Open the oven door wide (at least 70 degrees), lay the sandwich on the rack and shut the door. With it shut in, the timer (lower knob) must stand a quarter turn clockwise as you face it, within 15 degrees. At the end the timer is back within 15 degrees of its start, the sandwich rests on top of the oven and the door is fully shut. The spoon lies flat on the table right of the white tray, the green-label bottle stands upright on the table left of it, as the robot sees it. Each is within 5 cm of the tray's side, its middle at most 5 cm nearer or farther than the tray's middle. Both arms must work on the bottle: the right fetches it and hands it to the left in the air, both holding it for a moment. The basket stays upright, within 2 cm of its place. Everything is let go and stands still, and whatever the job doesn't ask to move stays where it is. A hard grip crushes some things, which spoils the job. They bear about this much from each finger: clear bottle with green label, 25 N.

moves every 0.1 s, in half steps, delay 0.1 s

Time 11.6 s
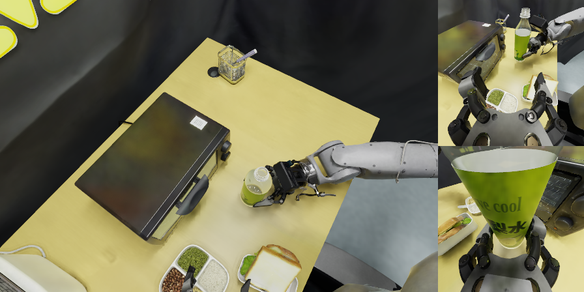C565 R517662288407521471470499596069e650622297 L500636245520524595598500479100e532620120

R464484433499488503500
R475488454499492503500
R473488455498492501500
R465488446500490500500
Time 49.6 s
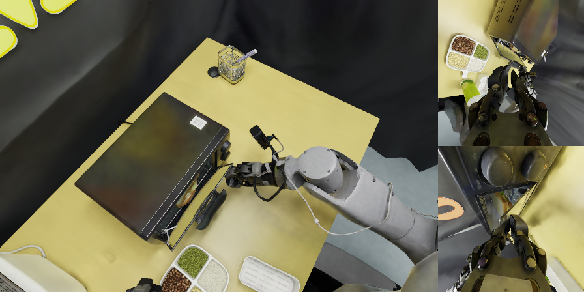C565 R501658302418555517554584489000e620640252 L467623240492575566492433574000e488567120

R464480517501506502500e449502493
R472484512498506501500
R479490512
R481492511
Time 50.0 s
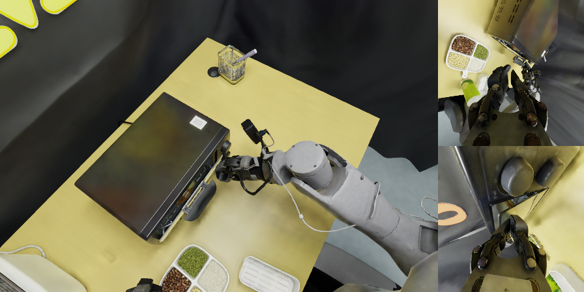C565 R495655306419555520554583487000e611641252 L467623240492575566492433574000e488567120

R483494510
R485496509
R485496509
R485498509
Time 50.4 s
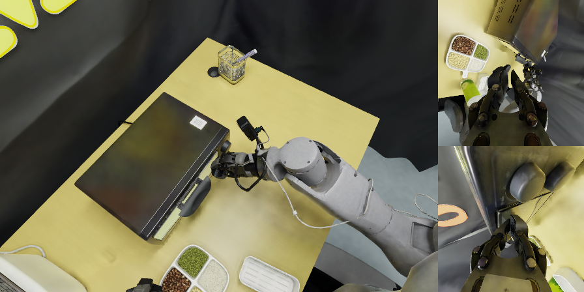C565 R492654307419555520554583487000e608641253 L467623240492575566492433574000e488567120

R488498507
R493498504
R495496503e490498492
R497496502e492498491
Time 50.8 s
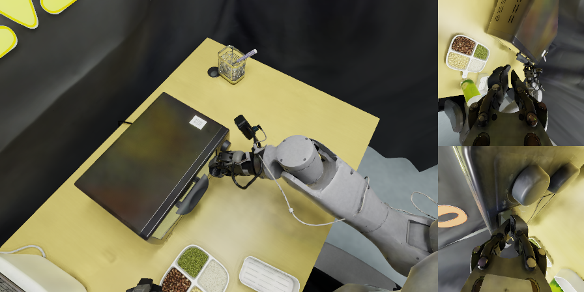C565 R491655308419556520554583487000e606641254 L467623240492575566492433574000e488567120

R495496503
R495496503
R497496502
R497496502
R497496502
R497496502
R497496502
R497496502
R497496502
R497496502
R519488500507498500540 L512518521500494500540
R540478497511498498540 L525536541499488498540
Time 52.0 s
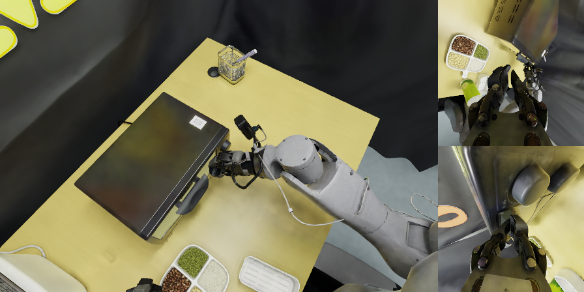C565 R491654308419556520554583487005e607641253 L467624241491574566491433574005e487568121

R554478493512496497539 L543546551497490495540
R533488492506498499520 L528530530498494497540
R519506500511498496507e514498489 L529528532499494498540
R514516503521494492500e515498491 L528538542497488499527
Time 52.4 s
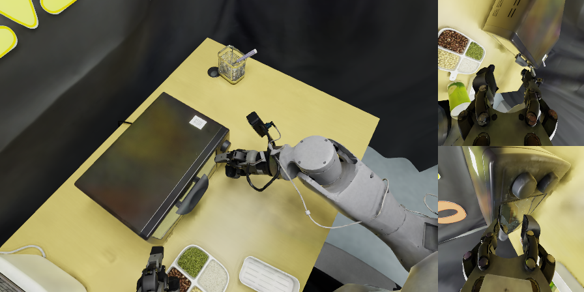C565 R499651308420555523555583494048e614641253 L471630249486575565485434574064e482571129

R515520502521494492500 L543548551495490496511
R509514499511496496500 L528530530498494497500
R510514501514496496500 L523528530498492497500
R515516505522494494500 L525536541495484499500
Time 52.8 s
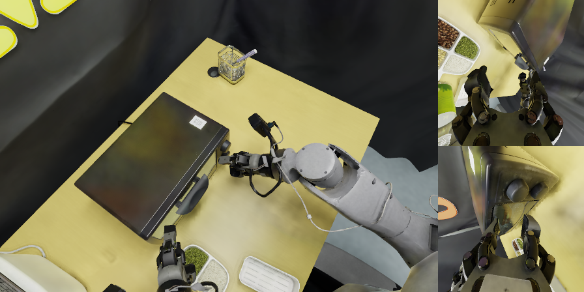C565 R502654309421555528559581506049e617640252 L476636257482576562479435573083e478576139

R518524503523494491500e521496492 L542542554495484496500
R510514501513496494500e507496484 L527528533498490497500
R509516499513496494500 L524526532496486498500
R514518508524494493500 L522532545493476497500
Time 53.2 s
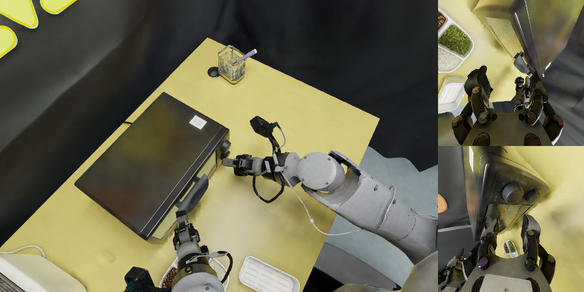C565 R504657310423554533562576519049e621640252 L481642265476578558470437572083e475582152

R515522502521494492500 L536530548495482496500
R515522502524494490500 L531524547493476497500
R515524505530492489500 L529522552491468496500
R511524503534490487500 L526512538496484498500
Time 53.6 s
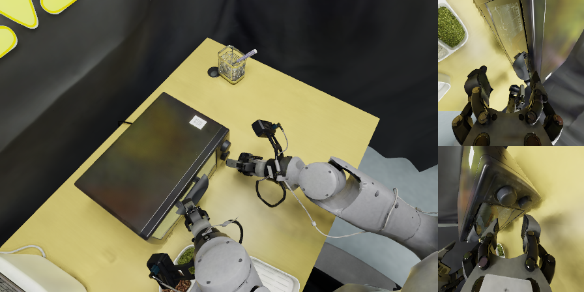C565 R507660312424552540565568535049e626639254 L485648274467581548455441567083e475589168

R511522503534490487500 L511504514
R505518501535490488500
R504518502535490488500
R500516500532490488500
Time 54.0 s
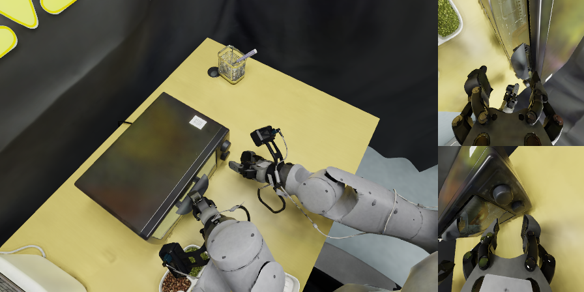C565 R509663314426547548567550554049e631639258 L488649277465582546452442566083e477591175

R498514501534490487500e507500515
R497512502535490488500e505500516
R497510502533490489500 Le495484503
R497510502535490488500 Le493480504
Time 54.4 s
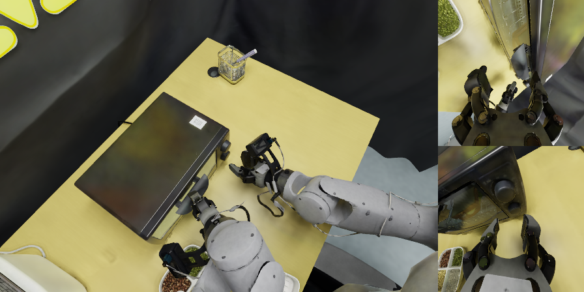C565 R510666315427540555567528569049e633638262 L488649277465582546452442566083e477591175

R497510502535490488500
R497512502535490488500
R495510503535492488500
R497510502533492489500
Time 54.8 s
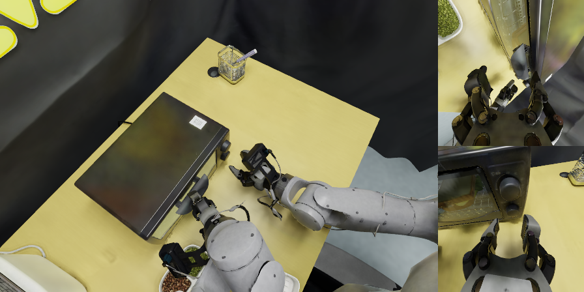C565 R509668316426532560564503577049e634638267 L487649277465582546452442566083e476589176

R497510502533490489500
R498512504535490488500 Le495482503
R495510503535490488500 Le495480503
R495510503535490488500
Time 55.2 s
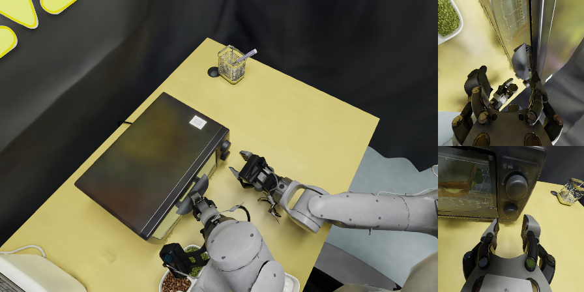C565 R509669317425522562558478578049e634638272 L488649277465582546452442566083e476588176

R496510505535492488500
R496512505535492488500
R493510504535490488500
R486508511521494492500
